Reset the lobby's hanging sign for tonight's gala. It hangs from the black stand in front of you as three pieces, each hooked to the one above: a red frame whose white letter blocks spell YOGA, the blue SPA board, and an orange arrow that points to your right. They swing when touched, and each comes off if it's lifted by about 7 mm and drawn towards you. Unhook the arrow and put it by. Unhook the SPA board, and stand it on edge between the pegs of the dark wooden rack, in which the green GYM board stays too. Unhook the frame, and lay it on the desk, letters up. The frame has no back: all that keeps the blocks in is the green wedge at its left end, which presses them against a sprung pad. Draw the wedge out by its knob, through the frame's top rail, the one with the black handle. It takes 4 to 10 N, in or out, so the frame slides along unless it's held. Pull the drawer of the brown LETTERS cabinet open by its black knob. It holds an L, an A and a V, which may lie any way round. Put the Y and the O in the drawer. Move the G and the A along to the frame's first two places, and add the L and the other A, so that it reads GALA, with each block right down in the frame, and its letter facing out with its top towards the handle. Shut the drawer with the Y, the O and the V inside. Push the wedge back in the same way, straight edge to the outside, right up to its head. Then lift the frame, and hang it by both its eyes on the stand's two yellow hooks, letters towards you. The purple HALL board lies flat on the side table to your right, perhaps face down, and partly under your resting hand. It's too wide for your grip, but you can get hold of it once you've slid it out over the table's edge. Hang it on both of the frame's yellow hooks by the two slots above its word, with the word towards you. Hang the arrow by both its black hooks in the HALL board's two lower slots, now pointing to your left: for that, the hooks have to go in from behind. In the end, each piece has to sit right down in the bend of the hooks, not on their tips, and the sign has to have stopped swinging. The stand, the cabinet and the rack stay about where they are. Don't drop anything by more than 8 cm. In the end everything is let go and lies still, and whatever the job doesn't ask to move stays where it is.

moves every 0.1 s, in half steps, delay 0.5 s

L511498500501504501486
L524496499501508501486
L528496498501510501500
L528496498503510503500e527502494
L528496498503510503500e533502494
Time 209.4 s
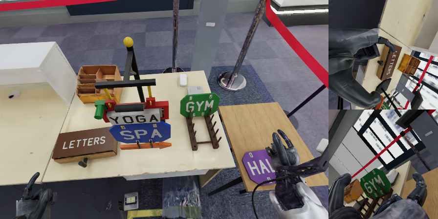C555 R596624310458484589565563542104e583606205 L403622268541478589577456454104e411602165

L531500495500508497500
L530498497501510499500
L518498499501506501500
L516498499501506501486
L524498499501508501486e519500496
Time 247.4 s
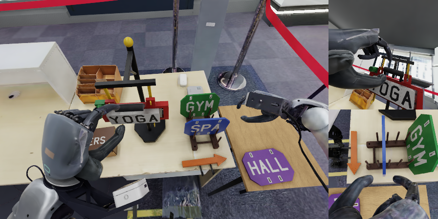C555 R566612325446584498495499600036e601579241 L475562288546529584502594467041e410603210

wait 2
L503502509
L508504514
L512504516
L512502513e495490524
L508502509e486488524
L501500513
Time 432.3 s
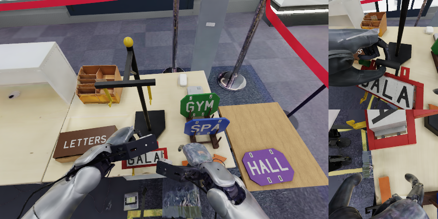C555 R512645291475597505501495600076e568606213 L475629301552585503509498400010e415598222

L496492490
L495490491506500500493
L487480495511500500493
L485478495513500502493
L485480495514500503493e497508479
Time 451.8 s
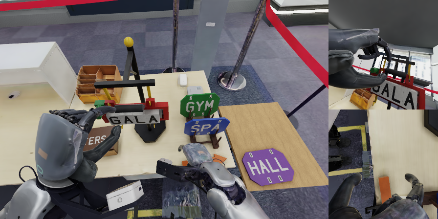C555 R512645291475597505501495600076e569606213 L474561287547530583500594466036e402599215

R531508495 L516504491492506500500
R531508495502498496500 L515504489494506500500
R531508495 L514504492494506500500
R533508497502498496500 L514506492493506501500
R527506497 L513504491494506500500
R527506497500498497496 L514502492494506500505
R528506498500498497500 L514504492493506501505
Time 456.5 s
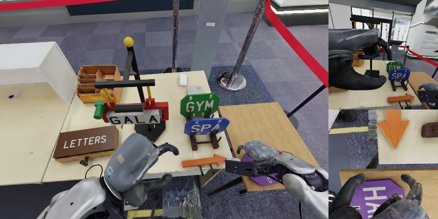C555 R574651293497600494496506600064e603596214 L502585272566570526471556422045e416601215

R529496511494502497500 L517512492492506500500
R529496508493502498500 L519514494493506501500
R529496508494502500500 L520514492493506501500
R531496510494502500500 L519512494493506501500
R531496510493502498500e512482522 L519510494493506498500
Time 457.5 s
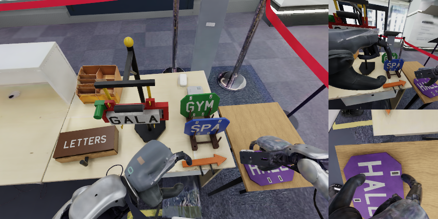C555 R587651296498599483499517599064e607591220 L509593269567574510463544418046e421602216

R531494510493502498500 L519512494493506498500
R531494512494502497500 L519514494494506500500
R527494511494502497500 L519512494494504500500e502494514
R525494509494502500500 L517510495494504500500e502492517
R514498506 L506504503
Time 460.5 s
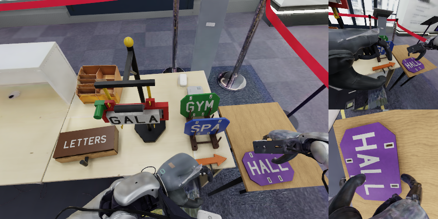C555 R601649301500596472501528596063e608583231 L523610263564574480449522417046e427598222

hold
hold
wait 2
R500512503
R500522506
R494516505
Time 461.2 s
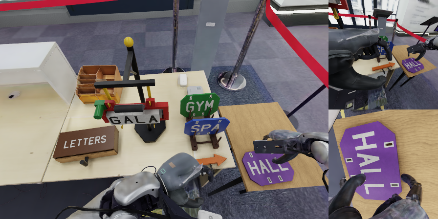C555 R601649301500596472502528596063e608583232 L524609263565574480449523417046e427598223

R494512505
R496512504
R494512505
R494510505
R494508505
R496506501
R496506501
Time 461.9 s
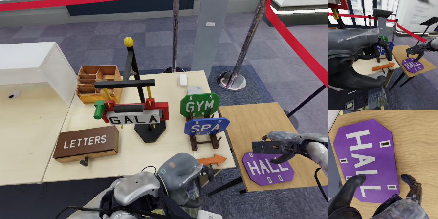C555 R601653302500596472502528596063e606583234 L524609263565574480449523417046e427598223

R497508500
R496506501
R496504501
R496502498
R496502498
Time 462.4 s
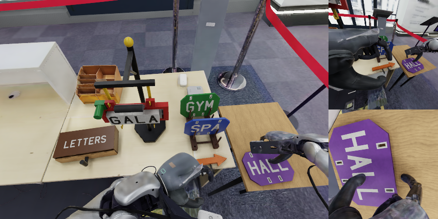C555 R601655303500596472502528596063e603583236 L524609263565574480449523417046e427598223

R497504497
R499502499
hold
R499502499
R497502497
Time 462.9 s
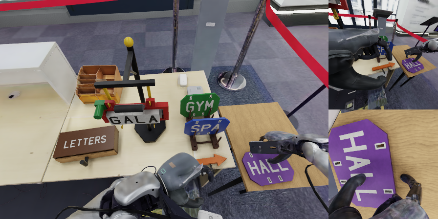C555 R601655303500596473502527596063e602583237 L524609263565574480449523417046e427598223

R497502497
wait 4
R501502483
R503502468
R509504459
R509504459
R509502459
R507502461
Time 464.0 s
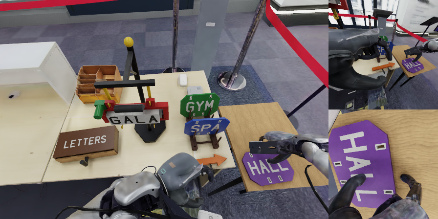C555 R600655303500596473502527596063e603583236 L524609263565574480449523417046e427598223

R507502475
R505502479
R505502479
R505502479
R505502482
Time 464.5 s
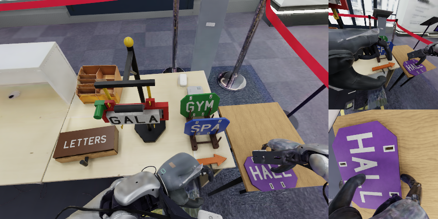C555 R601655294500596473501527596063e610585226 L524609263565574480449523417046e427598223

R503502489
R503502489
R502502487
R502502490
R502502490
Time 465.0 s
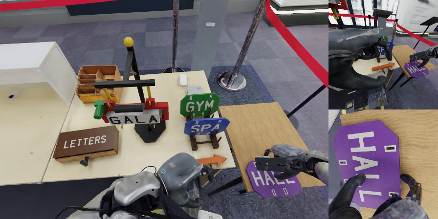C555 R602656289500596473501527596063e613586220 L524609263565574480449523417046e427598223

R503502489
R505502490
R503502494
R503502497
hold
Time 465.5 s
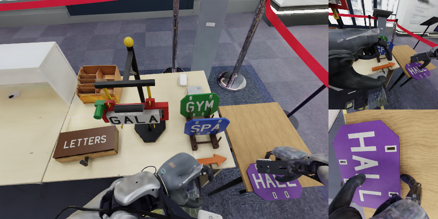C555 R602656287500596473501527596063e614586218 L524609263565574480449523417046e427598223

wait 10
R500480500
R501458501
R501456499501510507500
R503468489501518513500
R504484475499522517500
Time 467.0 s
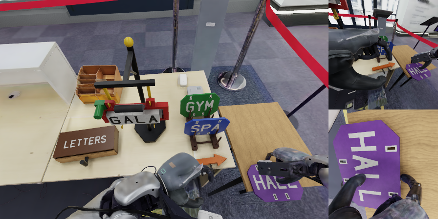C555 R602656285499596473501527596063e615585216 L524609263565574480449523417046e427598223

R505492468498528521500
R506496462498530521500
R504496463498528521500
R504496463498528521495
R505496465499530523495
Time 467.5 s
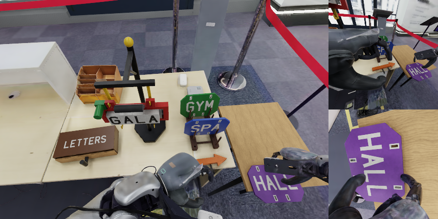C555 R602648283491595471509530595063e618583212 L524609263565574480449523417046e427598223

R505498465499530523500
R504500466496530523500
R503500468496528523500
R501498469499528523500
R502498470499530523500
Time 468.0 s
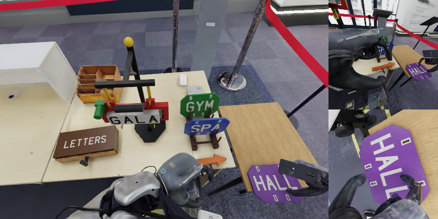C555 R604647274464590475528536589060e620584200 L524609263565574480449523417046e427598223

R502500470496530523500
R502500473496530523494
R502500476499530523494
R501500477499530523500
R502502479496532523500
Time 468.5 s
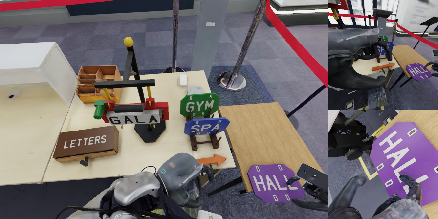C555 R606647265441580486542546578059e619585188 L524609263565574480449523417046e427598223

R504502480498532524500
R503500483499530523500e484504471
R505504485498530521500e484504474
R503504486498530521500
R503506489496532523494
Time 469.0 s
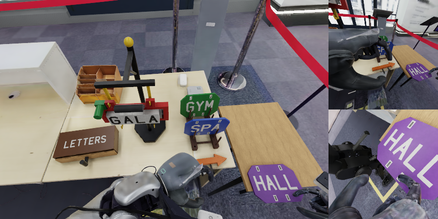C555 R607647258424565502551558563052e615586178 L524609263565574480449523417046e427598223

R505506490498530524494
R506506495499530523500
R504508496498532521500
R504508499496532523500
R503508500498530524500
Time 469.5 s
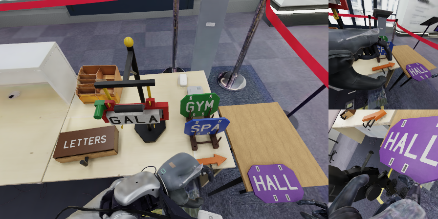C555 R608648253416549522553571546051e610588172 L524609263565574480449523417046e427598223

R504508504499530523500
R504510507498532521500
R504510510498532521496
R504510513498532524500e484510504
R505510514498530524500e487510507
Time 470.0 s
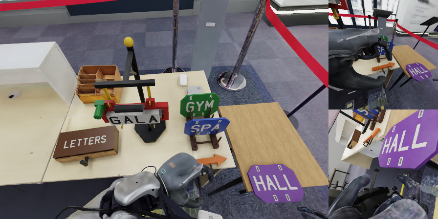C555 R609651251416532544547583529046e603592168 L524609263565574480449523417046e427598223

R504510516498528521500
R504510516499528520500
R502508514499524517500
R502506514499520514500e498504507
R502504514501518513500e503502506
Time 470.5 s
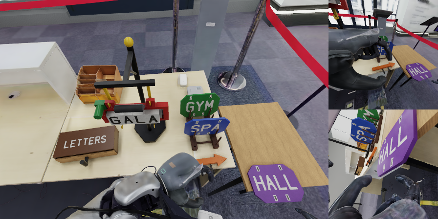C555 R610655252427518566535593514042e597595168 L524609263565574480449523417046e427598223

R505506512500516511500
R504506513500518511500
R501504513500516511500
R501498510501508507500e501500504
R501496507e507498502
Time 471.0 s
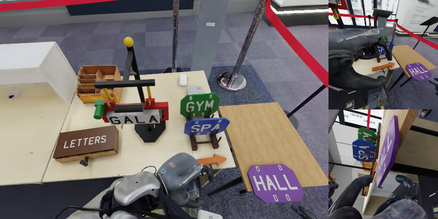C555 R611658254440509580522597506042e593598170 L524609263565574480449523417046e427598223

R504498504
R503498503
R501496504
R503494506
R501496504
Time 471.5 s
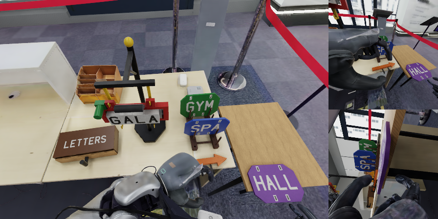C555 R611659256449505586514599503042e592599171 L524609263565574480449523417046e427598223

R501496504
R501496504
R501496504
R501496504
R501496504
R501496504
R501498504
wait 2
R492500512
R484500523500502500500
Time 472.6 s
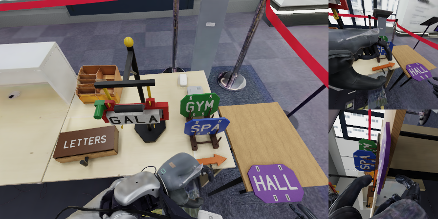C555 R611659256449505586514599503042e592599171 L524609263565574480449523417046e427598223

R478500529
R478500529501502499500
R487500518
R491498511
R495498510e510498505
R496498507500500500460e511498503
R500498503500498500460
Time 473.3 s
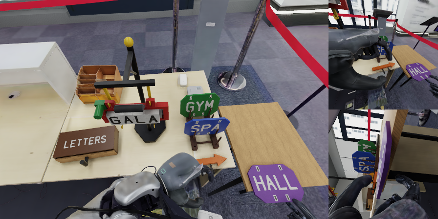C555 R608660260450506586515599502042e591600173 L524609263565574480449523417046e427598223

R501500501500500500491
R500502500500500500495
R500502500500500500495
R500500500500500500495
R500490500
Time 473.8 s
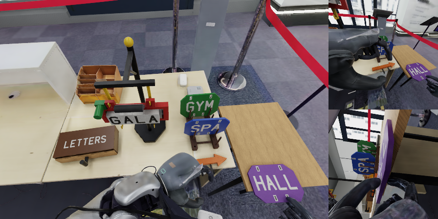C555 R606659263450505587515599502010e591601174 L524609263565574480449523417046e427598223

R500478500
R501474499
R501474499
R501484499
R501494499
